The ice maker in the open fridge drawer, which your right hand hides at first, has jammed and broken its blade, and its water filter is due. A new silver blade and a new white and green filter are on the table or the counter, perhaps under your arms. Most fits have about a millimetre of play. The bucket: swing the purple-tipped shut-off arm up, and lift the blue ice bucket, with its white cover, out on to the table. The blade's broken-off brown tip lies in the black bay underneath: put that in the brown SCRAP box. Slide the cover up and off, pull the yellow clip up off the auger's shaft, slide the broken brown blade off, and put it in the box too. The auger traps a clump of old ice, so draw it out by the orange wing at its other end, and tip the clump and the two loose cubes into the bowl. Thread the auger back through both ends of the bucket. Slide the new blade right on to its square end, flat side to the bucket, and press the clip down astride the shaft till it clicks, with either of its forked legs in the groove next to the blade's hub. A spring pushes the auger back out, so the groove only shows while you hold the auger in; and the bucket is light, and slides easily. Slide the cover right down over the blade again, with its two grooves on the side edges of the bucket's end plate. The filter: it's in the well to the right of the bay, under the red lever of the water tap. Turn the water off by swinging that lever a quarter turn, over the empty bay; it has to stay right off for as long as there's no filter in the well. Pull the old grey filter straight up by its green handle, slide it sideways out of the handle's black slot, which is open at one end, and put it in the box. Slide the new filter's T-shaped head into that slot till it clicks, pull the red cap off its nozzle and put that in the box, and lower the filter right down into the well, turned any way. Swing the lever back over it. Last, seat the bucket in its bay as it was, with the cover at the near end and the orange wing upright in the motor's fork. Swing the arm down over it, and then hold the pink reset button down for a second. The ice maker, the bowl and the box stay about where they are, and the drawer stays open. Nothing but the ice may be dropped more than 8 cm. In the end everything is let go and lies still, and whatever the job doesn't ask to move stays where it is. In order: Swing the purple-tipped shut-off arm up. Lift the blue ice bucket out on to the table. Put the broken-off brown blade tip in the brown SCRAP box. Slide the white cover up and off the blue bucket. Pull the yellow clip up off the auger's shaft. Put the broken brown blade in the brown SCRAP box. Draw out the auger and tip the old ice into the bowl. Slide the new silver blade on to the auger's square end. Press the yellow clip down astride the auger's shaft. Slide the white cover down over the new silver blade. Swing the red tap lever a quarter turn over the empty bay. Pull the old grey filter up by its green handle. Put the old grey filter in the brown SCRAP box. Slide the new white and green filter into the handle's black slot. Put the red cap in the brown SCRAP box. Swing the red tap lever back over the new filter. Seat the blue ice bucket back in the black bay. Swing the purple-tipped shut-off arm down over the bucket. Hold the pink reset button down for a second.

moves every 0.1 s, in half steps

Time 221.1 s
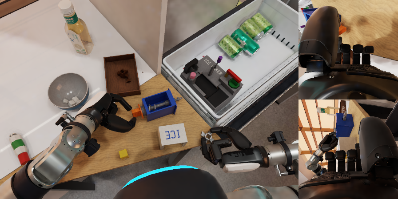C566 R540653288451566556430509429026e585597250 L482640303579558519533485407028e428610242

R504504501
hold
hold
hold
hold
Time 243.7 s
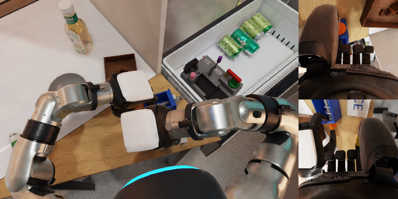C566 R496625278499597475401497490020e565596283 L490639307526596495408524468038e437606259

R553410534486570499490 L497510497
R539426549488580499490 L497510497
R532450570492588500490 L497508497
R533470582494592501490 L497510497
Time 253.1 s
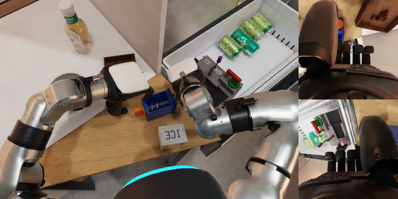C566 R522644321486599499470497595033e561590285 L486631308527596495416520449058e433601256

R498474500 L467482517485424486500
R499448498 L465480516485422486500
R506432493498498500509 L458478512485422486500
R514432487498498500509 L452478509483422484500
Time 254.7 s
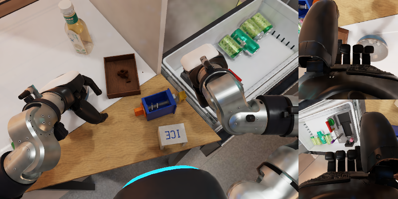C566 R528625317486599498470498595054e569581277 L463623306556581515530497405058e427596244

L490492508505496503500
L492494508505496503500
L495496505
L497498503
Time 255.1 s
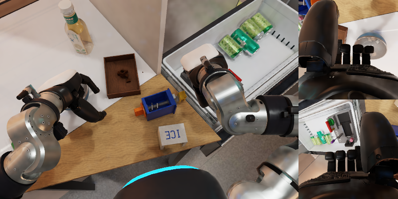C566 R528625317486599498470497595054e569581277 L462622307555582518532499405058e427596244

hold
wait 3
R461504482485476502512
R420508464470452505512
R404504446461434509517
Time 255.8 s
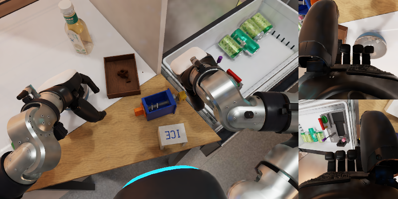C566 R520627313487598486454507589064e567582279 L462622307555582518532500405058e427596244

R412498437462428511514
R436494435466424512517
R446492435469420515513
R462494437473418516514
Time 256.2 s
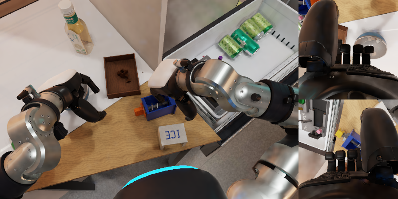C566 R510628302494592461421519558079e567585280 L462622307555582518532500405058e427596244

R472494439477418519511
R486500439482416524508
R495504437485416527505
R507510432492416533505
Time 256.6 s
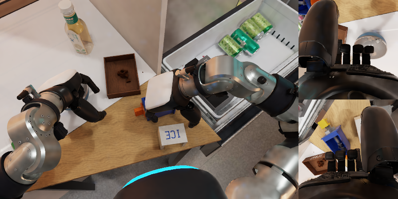C566 R509631293504587451403516521084e569589279 L462622307555582518532500405058e427596244

R511512429495418538505
R507500448497446530505
R497488470499472520505
R493482488500492510500
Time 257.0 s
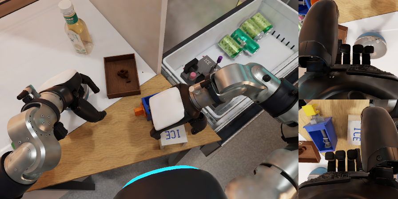C566 R512634285509587452401503487084e572592277 L462622307555582518532500405058e427596244

R492486490496496507500
R492486490497498505500
R492486490496498507500
R492488490497498505500
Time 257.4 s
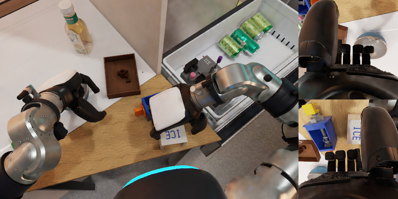C566 R511633285508587452401501486084e572592277 L462622307555582518532500405058e427596244

R494492492
R497496495
hold
hold
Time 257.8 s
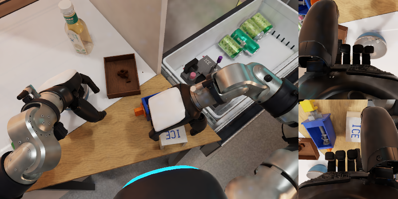C566 R511632284507587451401500485084e572592277 L462622307555582518532500405058e427596244

hold
hold
R501524502
R500548502
R501560504502500500496
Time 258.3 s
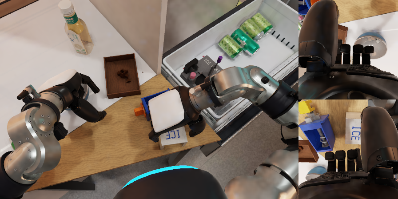C566 R511636284506586450401499486084e572594276 L462622307555582518532500405058e427596244

R501558504
R501534504
R501516502
R500504500
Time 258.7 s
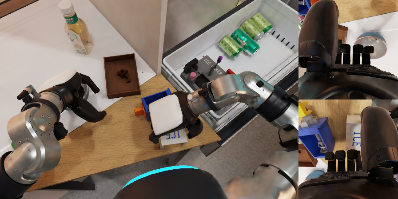C566 R511642284506587451401499486084e573597276 L462622307555582518532500405058e427596244

hold
R500504500500500500473
R502504500500500500473
R502502500500500500488
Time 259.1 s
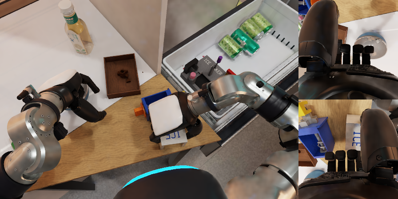C566 R511642284506587451401499485072e573597276 L462622307555582518532500405058e427596244

R500502500500500500491
R500502500498500500491
R500502500498500500491
hold
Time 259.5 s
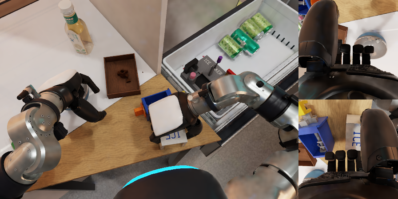C566 R511642284506587451401499485072e573596276 L462622307555582518532500405058e427596244

hold
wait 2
R500476500499502498490
R500448500
R488418507495526486490
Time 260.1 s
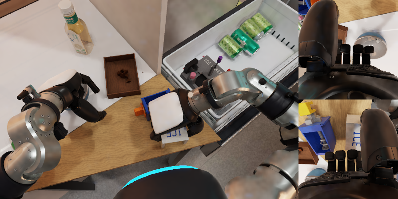C566 R511637285508588453401501486072e572593277 L462622307555582518532500405058e427596244

R478404515491546477490
R484404531492570475490
R494412540493578480490
R506438561499584485490
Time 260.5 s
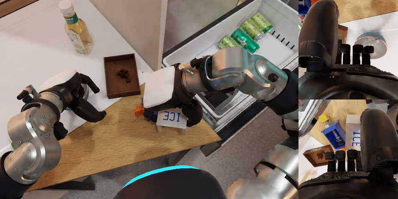C566 R507620292500587451404513523072e568585279 L462622307555582518532500405058e427596244

R506458578504586491490
R511484591509588496490
R512496596512588501490
R519506591515586508490
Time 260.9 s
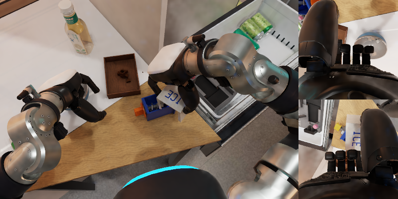C566 R508617306479589459426514566072e567581279 L462622307555582518532500405058e427596244

R524506588518586513490
R535510575518578519490
R544514562519570525490
R537518544516546518490
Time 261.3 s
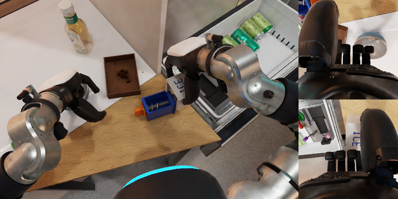C566 R515622317456587478461503592072e570582276 L462622307555582518532500405058e427596244

R514516526514522510490
R500504516509506504490
R503496513508504502490
R503488513508502502490
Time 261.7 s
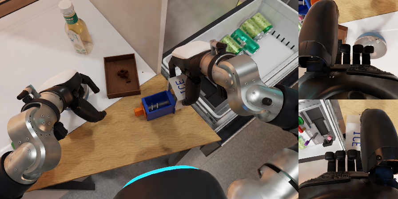C566 R515624318453586482465501594072e571583275 L462622307555582518532500405058e427596244

R503488513508502500490
R503488513506502499490
R503490511506502499490
R503490511506502499490
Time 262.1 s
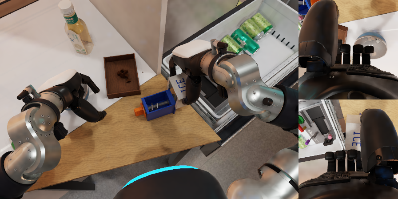C566 R515624319453587484466499594072e572583275 L462622307555582518532500405058e427596244

R500492508
R501494506
R500496502
hold
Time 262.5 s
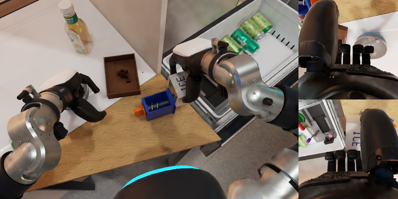C566 R515623319453587485466498594072e571583275 L462622307555582518532500405058e427596244

hold
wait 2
R500500500498498500490
R500502502496496499490
hold
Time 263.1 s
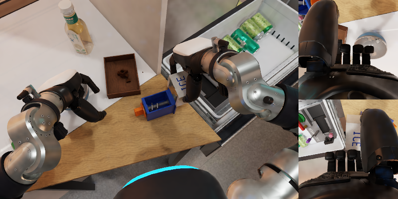C566 R516623320453587484466498594072e571583275 L462622307555582518532500405058e427596244

hold
R498508500
R499512498
R500516500
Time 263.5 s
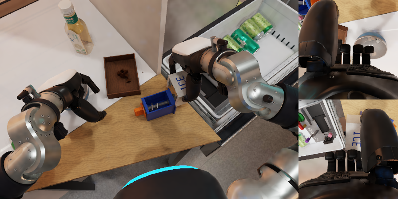C566 R515623320453587484465499594072e571584275 L462622307555582518532500405058e427596244

R500520498
R502520499
R500520498
R500514498
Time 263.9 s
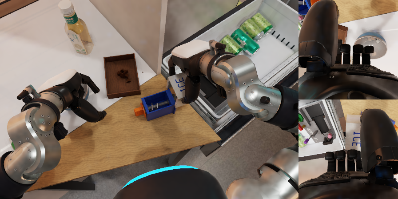C566 R515626320453587484465498594072e572584275 L462622307555582518532500405058e427596244

R500510498
R500508498
R500508498
R500506498
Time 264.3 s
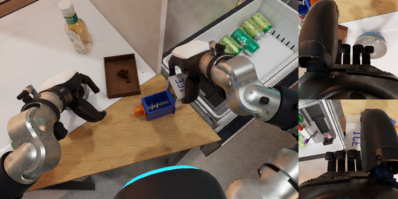C566 R515626320453587484465498594072e572585275 L462622307555582518532500405058e427596244

R500506498
R500506498
R500504498
hold
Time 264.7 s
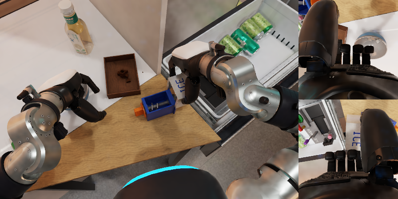C566 R515627320453587484465499594072e572585275 L462622307555582518532500405058e427596244

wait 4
R500516500
R500534500
R500544500
R498544500
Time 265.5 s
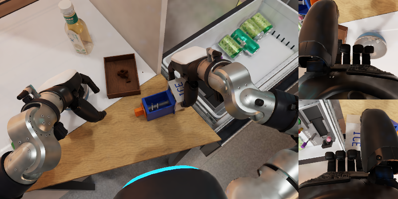C566 R515633320453587483465500594072e572587275 L462622307555582518532500405058e427596244

R498540500
R498538501
R500530502
R500526502
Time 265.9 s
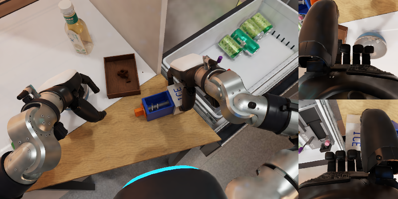C566 R515639319453586482465500594072e572589276 L462622307555582518532500405058e427596244

R500514502
R500504502
R500502500
hold
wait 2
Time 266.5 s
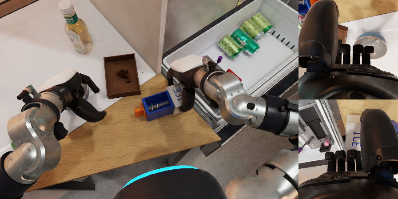C566 R515640320453587483465499594072e572590276 L462622307555582518532500405058e427596244

R500500500502500499525
R500498500500502498525
R500498500500502498513
R500496502502500500506
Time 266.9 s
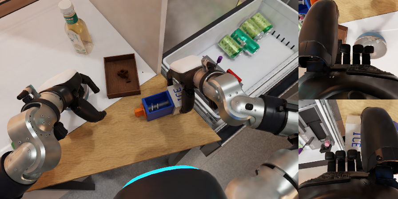C566 R515641319454587483466500594082e572589276 L462622307555582518532500405058e427596244

R500466502502500500505
R498434501502500500505
R517428523501510494496
R539444543501524488500
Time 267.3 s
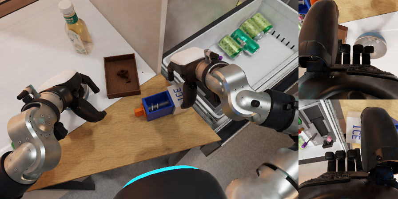C566 R516632321455588485468499595082e571586277 L462622307555582518532500405058e427596244

R574476568503542478492
R595500581507554473493
R613526577513562474488
R617538570515562479490
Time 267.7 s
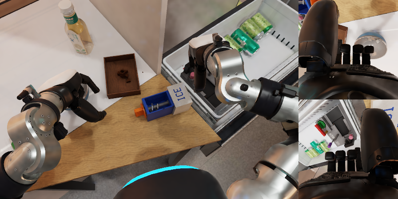C566 R532633334466594501496498600071e568586280 L462622307555582518532500405058e427596244

R620546556522558487487
R620550550525554492492
R622546547528546496489
R620536550529540501492
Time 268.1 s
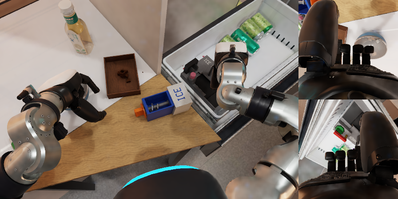C566 R553645341475595520526487596054e570593279 L462622307555582518532500405058e427596244

R615524561528526505500
R609518568525518506500
R607514576523506508500
R608512578520502509500
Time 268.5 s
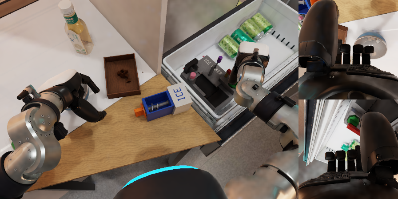C566 R573652351476591533536477590052e573600275 L462622307555582518532500405058e427596244

R609520576516494510500
R608530570514490510500
R576520541509492506500
R544504513
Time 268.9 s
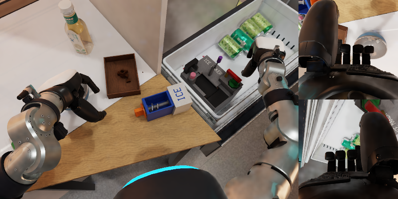C566 R588658361470588537534473590052e569605278 L462622307555582518532500405058e427596244

R520488501
R503490503
R503490503
R506490501
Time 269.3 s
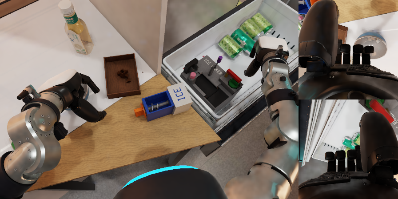C566 R589657361470588538533472590052e569604278 L462622307555582518532500405058e427596244

R504492501
R502496500
hold
hold
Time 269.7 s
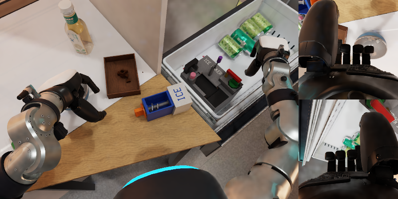C566 R589656361470587538533472590052e569604278 L462622307555582518532500405058e427596244

R498518501
R497538503
R491538494
R486530482
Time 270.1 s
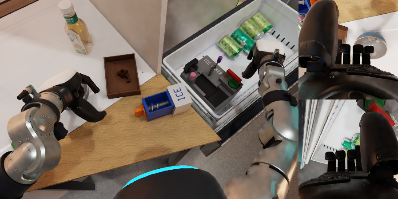C566 R589661361470587538533472590052e568606279 L462622307555582518532500405058e427596244

R475510475
R461504474
R462500472
R457502473
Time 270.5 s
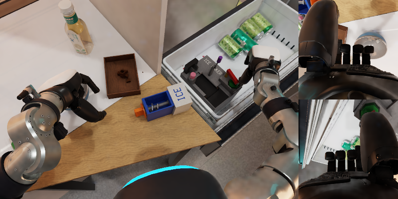C566 R584662356471588539533471590052e573605274 L462622307555582518532500405058e427596244

R456502479
R453502482
R453502490
R456502495
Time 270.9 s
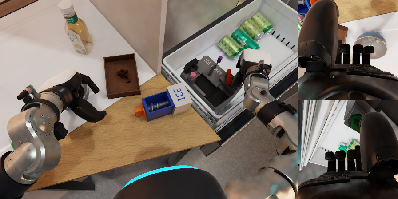C566 R576663353470587538533472590052e574605273 L462622307555582518532500405058e427596244

R458500504
R454498509
R460498513
R468498515
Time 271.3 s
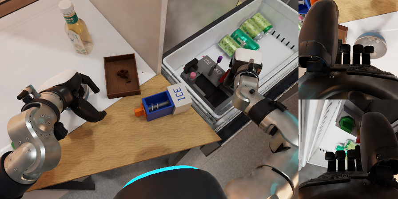C566 R570663354470587538534473590052e572607275 L462622307555582518532500405058e427596244

R481498512
R490498508
R497496505
R497496505
R497496505
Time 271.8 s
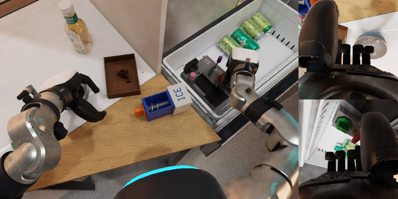C566 R568663355470588538534473590052e571607276 L462622307555582518532500405058e427596244

R497496505
R497494503
R497496503
R499496504
